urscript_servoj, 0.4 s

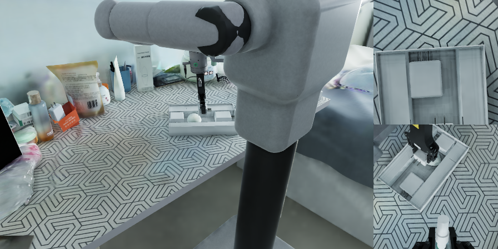R joints 82 85 -85 -100 36 14 76, 360 -280 234, 4 56 -83, 100 -6 0, 16. L joints -84 7 108 -88 -17 35 -62, 325 -77 73, -6 -8 -99, -74 67 0, 42. Camera -370 643 613, 63 -58 -52, -68 -74 0
servoj([1.4261, 1.4816, -1.4779, -1.7461, 0.6311, 0.2406, 1.3288]) # right
rq_move(195) # right
servoj([-1.4649, 0.1239, 1.8846, -1.5437, -0.2926, 0.6151, -1.0846]) # left
rq_move(104) # left

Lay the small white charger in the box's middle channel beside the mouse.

rq_move(251) # right
servoj([-1.4421, 0.0734, 1.8728, -1.5060, -0.3037, 0.6643, -1.0728]) # left
rq_move(155) # left
